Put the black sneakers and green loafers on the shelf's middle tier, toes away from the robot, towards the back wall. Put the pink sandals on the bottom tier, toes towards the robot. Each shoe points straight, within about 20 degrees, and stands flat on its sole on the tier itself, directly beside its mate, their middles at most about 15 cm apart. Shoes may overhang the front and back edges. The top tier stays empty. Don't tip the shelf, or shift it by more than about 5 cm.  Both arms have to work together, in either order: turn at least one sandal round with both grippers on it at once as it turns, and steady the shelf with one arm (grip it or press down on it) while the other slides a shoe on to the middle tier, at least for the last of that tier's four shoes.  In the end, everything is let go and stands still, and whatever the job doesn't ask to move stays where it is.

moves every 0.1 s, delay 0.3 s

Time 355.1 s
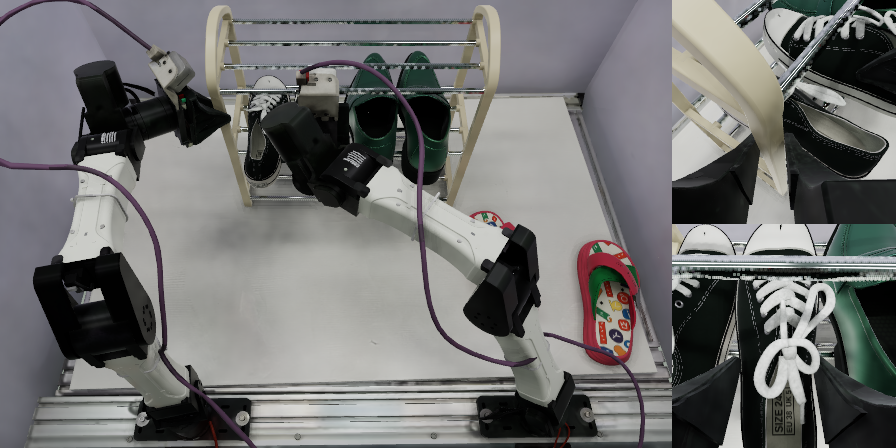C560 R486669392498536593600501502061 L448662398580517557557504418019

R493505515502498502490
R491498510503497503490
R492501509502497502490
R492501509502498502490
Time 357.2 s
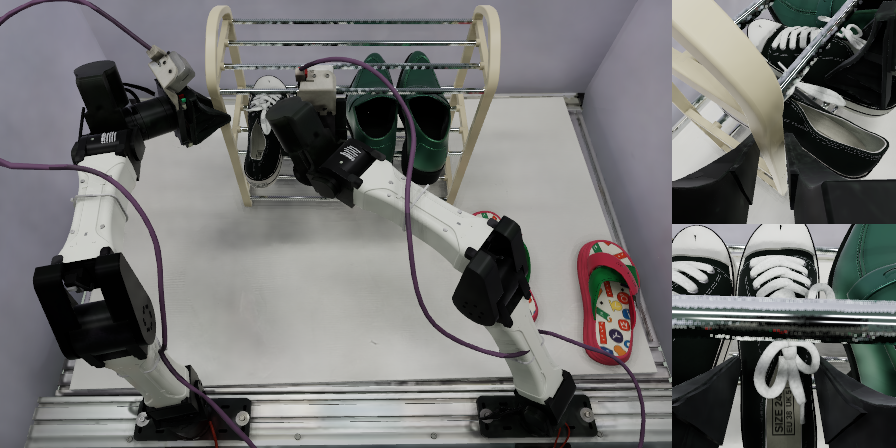C560 R485676400497536593600500503061 L448662398580517557557504418019

R500501499500501500513
R500501499500501500513
R502507498
R504513498497501496500
R504513498497500496500
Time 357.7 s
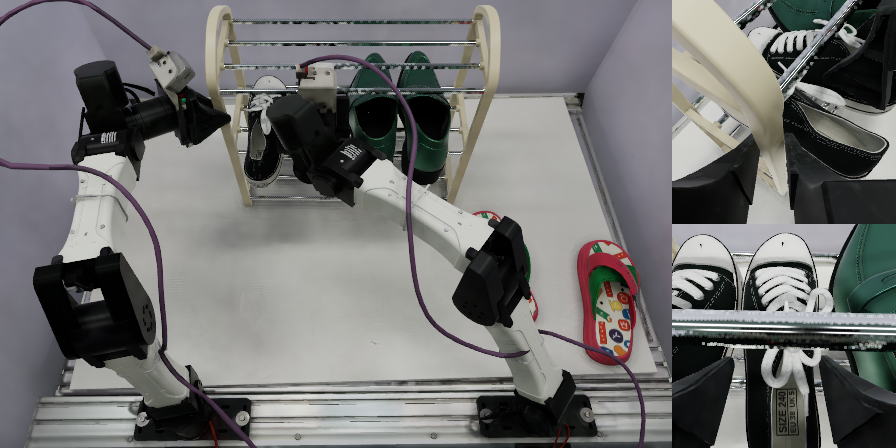C560 R485673401496534594600503503073 L448662398580517557557504418019

R504513498497500496500
R503513497497500497500
R502511497497500497500
R504509489498502497500
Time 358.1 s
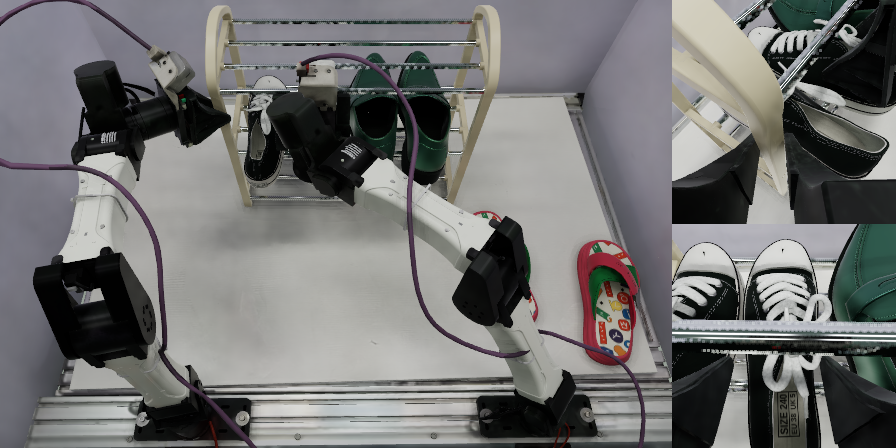C560 R485672401496533594600503503073 L448662398580517557557504418019

R506508481499503498500
R509506464498504497500
R509499450499504498500
R506488440499502501500
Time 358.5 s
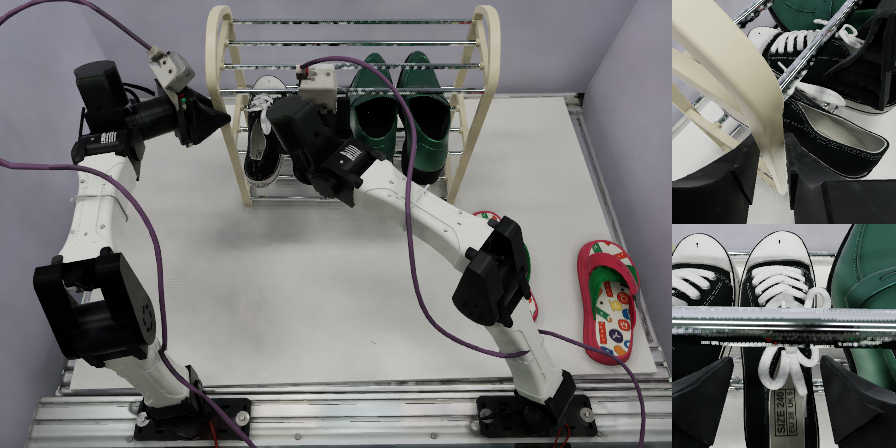C560 R486675400498535594600501502073 L448662398580517557557504418019

R504482434498500503500
R509484441495500507500
R517490450492502510500
R537506460486506513500
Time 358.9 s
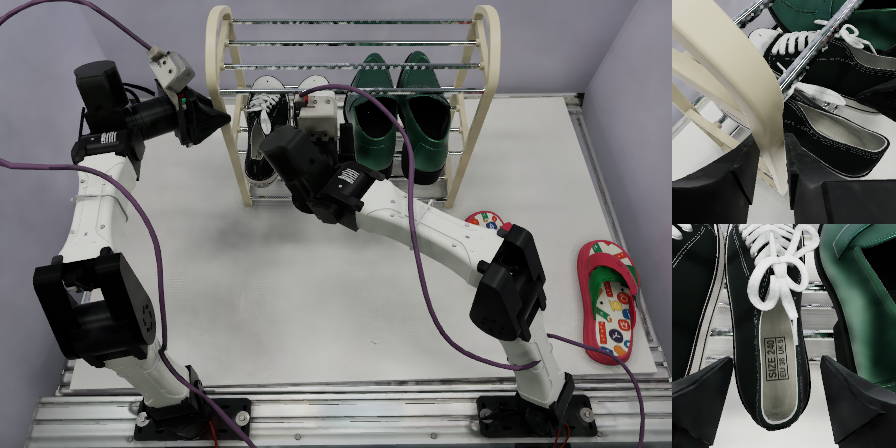C560 R488678386501538592600496501074 L448662398580517557557504418019

R549519464480509515500
R562526471477514518500
R570525478475518521500
R575525485475522522500
